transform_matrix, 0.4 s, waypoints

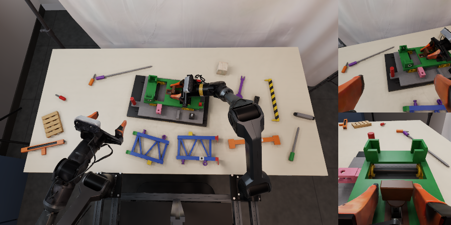R 426 10 81, 13 92 -37, 99 -14 -2, 50. L 214 231 294, 84 -26 -48, -30 -95 -1, 98. Camera 2 -3 980, 33 3 -94, 2 -100 -3
right matrix: 0.068 0.990 0.127 0.426 0.360 -0.143 0.922 0.010 0.931 -0.017 -0.366 0.081; gripper: 0.050
left matrix: 0.460 -0.300 0.835 0.214 -0.151 -0.954 -0.259 0.231 0.875 -0.006 -0.484 0.294; gripper: 0.098

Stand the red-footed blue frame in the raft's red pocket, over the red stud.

right matrix: 0.056 0.989 0.136 0.428 0.352 -0.147 0.924 0.010 0.934 -0.004 -0.357 0.088
left matrix: 0.462 -0.299 0.835 0.214 -0.152 -0.954 -0.257 0.231 0.874 -0.008 -0.486 0.294; gripper: 0.099
